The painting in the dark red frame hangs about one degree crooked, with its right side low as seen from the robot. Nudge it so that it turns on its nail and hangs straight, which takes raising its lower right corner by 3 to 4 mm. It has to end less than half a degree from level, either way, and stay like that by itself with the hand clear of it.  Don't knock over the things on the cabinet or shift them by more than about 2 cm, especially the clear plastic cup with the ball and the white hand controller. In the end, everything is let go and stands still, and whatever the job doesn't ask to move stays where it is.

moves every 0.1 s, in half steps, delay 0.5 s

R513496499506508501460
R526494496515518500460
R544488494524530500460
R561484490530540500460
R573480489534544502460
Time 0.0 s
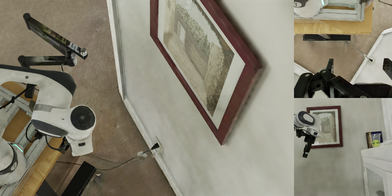C566 R439890386475595519549495587084e341794389

R577478489536546503460
R579478489536546503460
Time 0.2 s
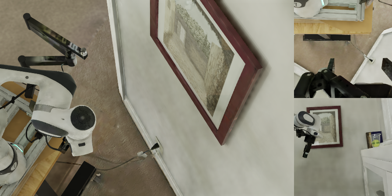C566 R439890386476595520550495587076e341794389

R580478488536546503467
R580478488536546503476
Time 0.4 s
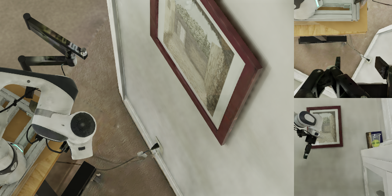C566 R441889386477594527555490583056e343793388

R578476487534546502486
R578476487534546502500
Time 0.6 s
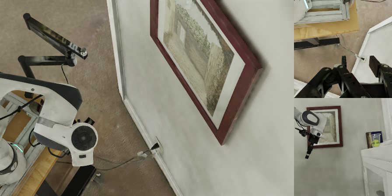C566 R446888385481591537564483575038e346792387

R576476486534546502500
R577476484534546502500
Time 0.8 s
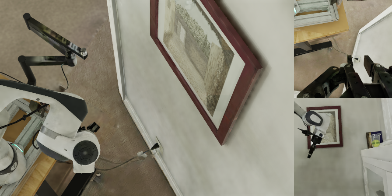C566 R450887385485587547572477566019e350790385

R577476484534546502500
R576476482534546502500
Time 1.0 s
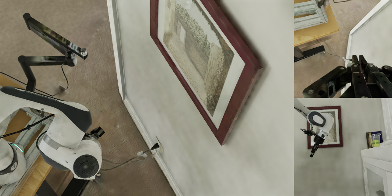C566 R455886384491583556579472555002e354789383

R576476482536544503500
R576476482536544503500
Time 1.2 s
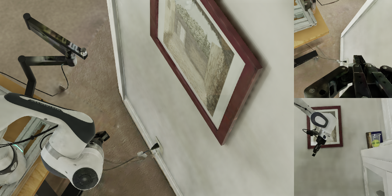C566 R461884384499576565585467540000e358788381

R577478480536546503500
R575478479534546502500
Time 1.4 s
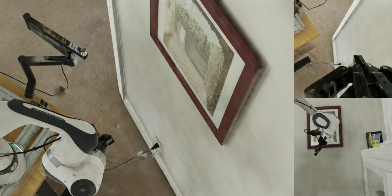C566 R465883383504572570588465531000e360788380

R573478478534546502500
R571480479534546502500
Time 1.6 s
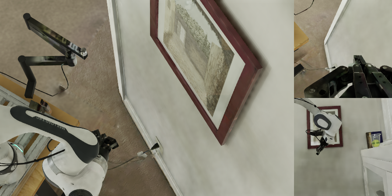C566 R470882383512565575591463518000e362788378

R568480480536546503500
R565482481536546503500
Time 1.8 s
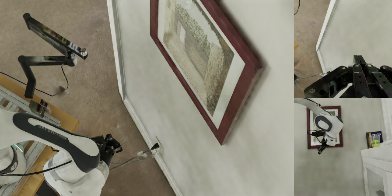C566 R475881382521558579592462504000e365787377

R564482480536544503500
R563482482535544505500
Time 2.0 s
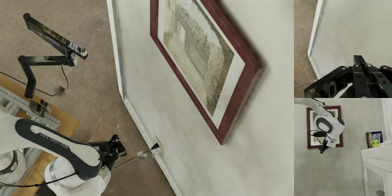C566 R482879380532549581592462487000e367787375

R563482482535544505500
R564484485535544505500
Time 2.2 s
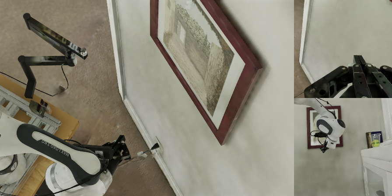C566 R486878380539544581590463477000e369787374

R564484485536544503500
R563484487535544505500
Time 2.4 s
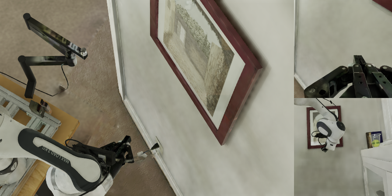C566 R492876378550535579586467461000e370787374

R559486487533542504500
R543490491524530504500
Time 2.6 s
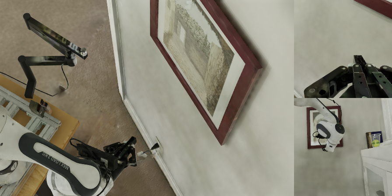C566 R496875377556530577582470452000e371787373

R536492492523526504500
R535492491520524505500
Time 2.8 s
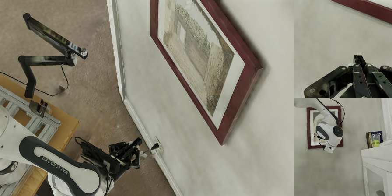C566 R501873376564523573576475440000e372787373

R532492492520524505500
R528492495518520504500
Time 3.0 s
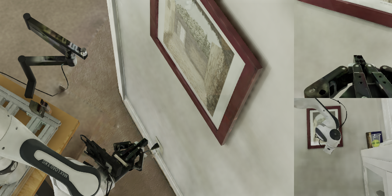C566 R505872374572517567569480430000e373787373

R521494496514516504500
R520494496512514503500
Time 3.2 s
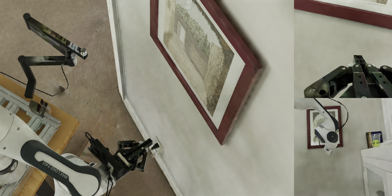C566 R509872374577513562564485424000e374787373

R520494496512514503500
R521494496512516503500
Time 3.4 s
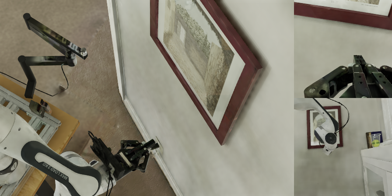C566 R511871373581510558559489420000e374787373

R521496496512514503500
R516496498510510502500
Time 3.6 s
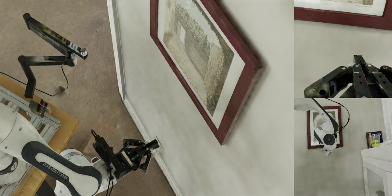C566 R513871373583508555555492417000e375787373

R510498498505506502500
R508498497504504502500
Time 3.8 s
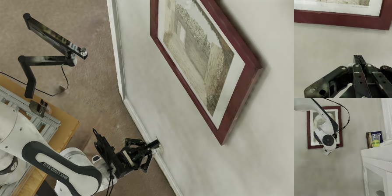C566 R514870372585507552553494415000e375787373

R508498497
R508498497
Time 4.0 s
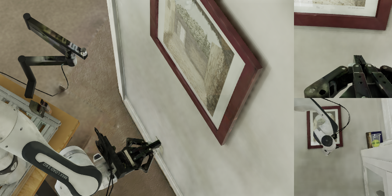C566 R515870372587506549550497413000e375787373

R507498499
R507498499
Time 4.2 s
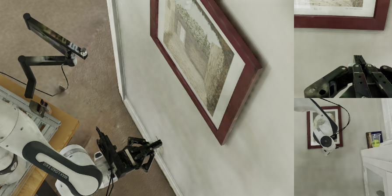C566 R516870372588505548548498412000e376787373

R504498500
R504498500
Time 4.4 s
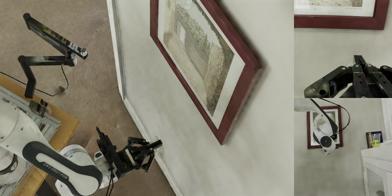C566 R516870372588505548548498412000e376787373

R503498499
hold
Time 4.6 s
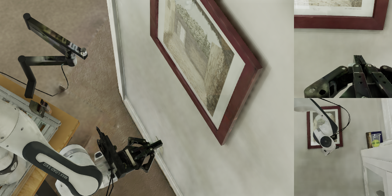C566 R516870372588505547548499412000e376787373

hold
hold
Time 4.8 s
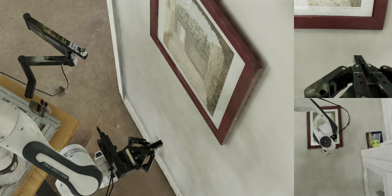C566 R517870372588505547547499412000e376787373

R526500505
R550502511
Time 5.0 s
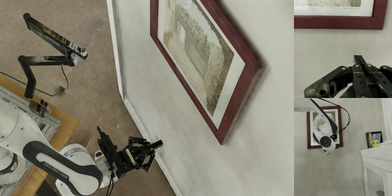C566 R517870372588505547547500412000e376787373

R576504516
R594508520
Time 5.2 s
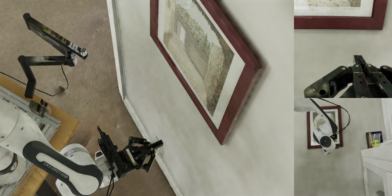C566 R517870372588505547547500412000e376787373

R599512518
R604514513499498502500
R605514510
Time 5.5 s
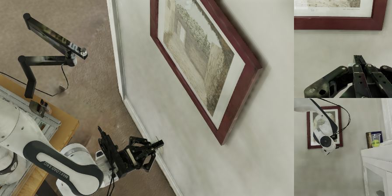C566 R518869372588505546547500411000e377787373

R602512506
R600510501500498500500
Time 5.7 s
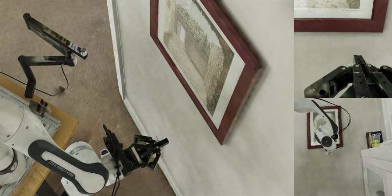C566 R523868374588505546546500411000e380788373

R592508500
R574508496
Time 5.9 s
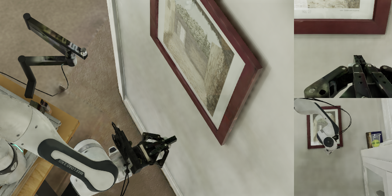C566 R530869375588505547547500412000e386789372

R563506496
R553504495
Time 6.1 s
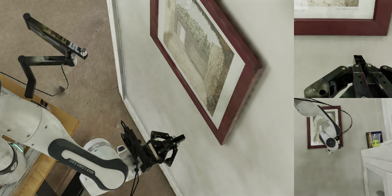C566 R537869377588505547547500412000e391790370

R544500494
R538498493
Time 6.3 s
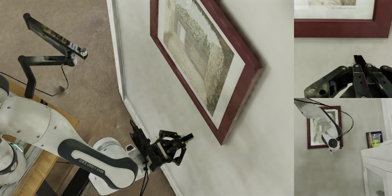C566 R543869377588505548548501412000e397792369

R531498494
R527500494
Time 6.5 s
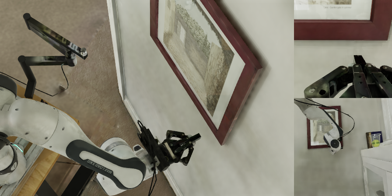C566 R549870377588505548548501412000e401793368

R521500496
R520500496
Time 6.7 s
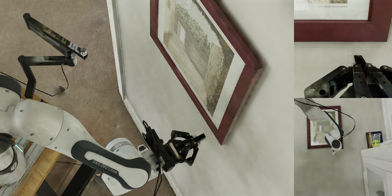C566 R552870377588505548548501412000e404795368

R520500496
R517500497
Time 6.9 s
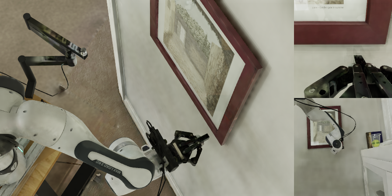C566 R555869377588505547547501412000e406796368

R512502499
R507504499496496500500
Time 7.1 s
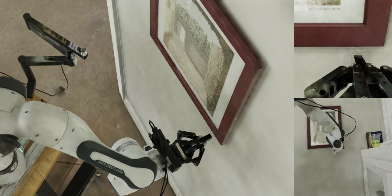C566 R557869376588504547547501412000e407796367

R503506499495496502500
R501506498495496502500
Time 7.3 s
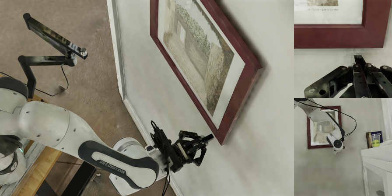C566 R558869376588504547547502412000e408797367

R498506499495496502500
R498506499
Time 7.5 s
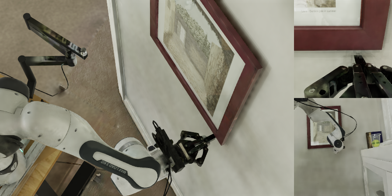C566 R559868376588504547547502412000e409797367

R498504499
R499502497
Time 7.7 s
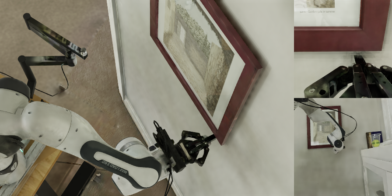C566 R560868376588504547547502412000e409797367

R500502496
R500500496
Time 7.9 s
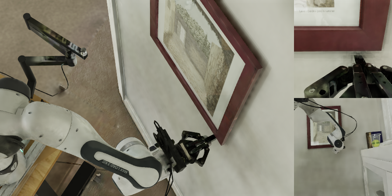C566 R560868376588505547547501412000e409797367

R500500496
hold
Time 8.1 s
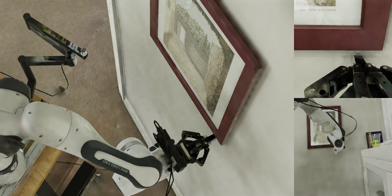C566 R560869376588505548548501412000e409797367

hold
hold
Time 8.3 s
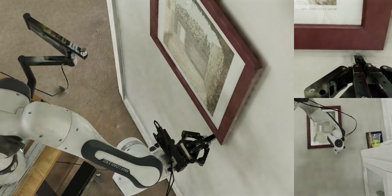C566 R560869376587506548548500413000e409797367

hold
hold
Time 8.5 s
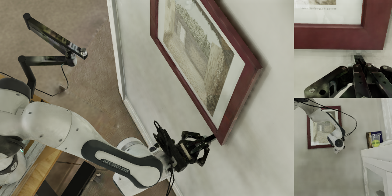C566 R560869376587506548548500413000e409797367

R501496498
R502494496
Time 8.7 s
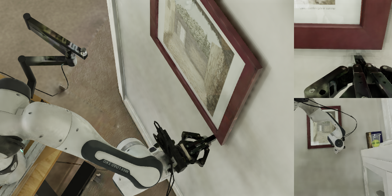C566 R560869376587506548548500412000e409797367

R503490493
R503488493
R504488491
R504488491
R504490491
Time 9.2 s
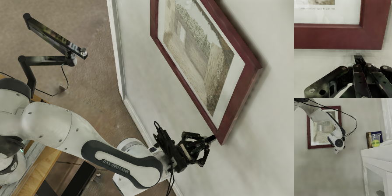C566 R560869376587506548548500412000e409797367

R505490489
R505492489
